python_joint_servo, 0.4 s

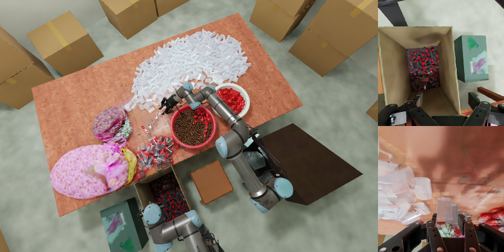R joints 83 -17 29 -110 -39 -79, 948 -79 63, 19 76 -62, -97 24 1, 45. L joints 73 -101 117 -107 -78 6, 438 370 217, 8 19 -98, 37 91 21, 87. Camera 419 96 1349, 22 -19 -96, -66 -75 0
right.servo_j([1.452, -0.303, 0.503, -1.923, -0.675, -1.372])
right.gripper.move(0.045)
left.servo_j([1.279, -1.761, 2.042, -1.872, -1.361, 0.098])
left.gripper.move(0.087)

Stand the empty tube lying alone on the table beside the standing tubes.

right.servo_j([1.385, -0.646, 0.924, -1.923, -0.667, -1.477])
right.gripper.move(0.046)
left.gripper.move(0.088)
